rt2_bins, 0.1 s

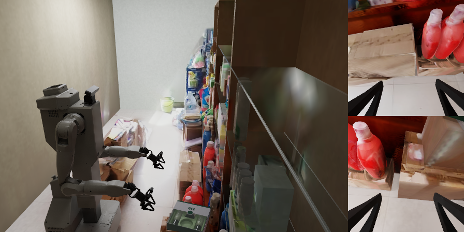R 590 -273 264, 78 -5 -62, 4 -99 13, 89. L 601 267 281, 79 3 -61, -4 -99 -11, 89. Base. Head 0 24. Camera 853 -1803 1518, -7 94 -34, 100 7 0

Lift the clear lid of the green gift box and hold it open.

0 128 128 128 128 128 128 3 128 128 128 128 128 128 3 132 126 126 128 128
